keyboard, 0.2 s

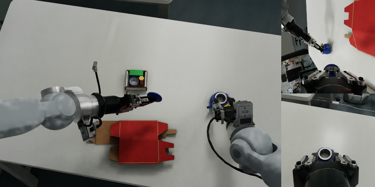R 249 1149 457, -7 70 71, 100 0 10, 37. L 35 1090 431, 83 49 28, -51 86 2, 10. Camera 1204, 0 92 38, 100 0 0

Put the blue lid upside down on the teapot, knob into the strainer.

R> w1 L> f1 w1 i7 e6 x10
